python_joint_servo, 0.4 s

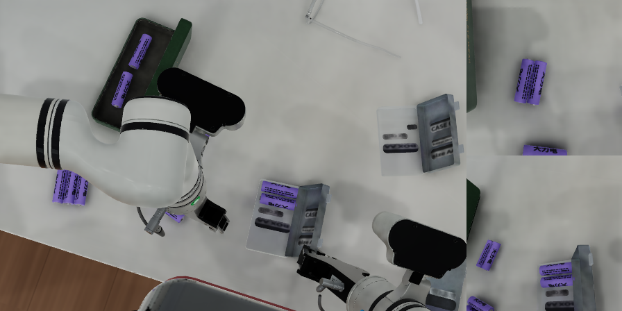R joints -5 105 -137 -117 -159 -59 229, 218 -51 59, 31 46 -83, 5 -88 -47, 9. L joints -48 -97 141 103 125 85 -249, 230 108 67, -1 -4 -100, -19 -98 4, 58. Camera 96 16 1017, 22 6 -97, 28 -96 0
right.servo_j([-0.088, 1.835, -2.397, -2.044, -2.767, -1.032, 3.999])
right.gripper.move(0.009)
left.servo_j([-0.831, -1.698, 2.460, 1.789, 2.183, 1.483, -4.354])
left.gripper.move(0.058)

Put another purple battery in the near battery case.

right.gripper.move(0.003)
left.servo_j([-0.770, -1.617, 2.506, 1.915, 2.204, 1.488, -4.312])
left.gripper.move(0.059)
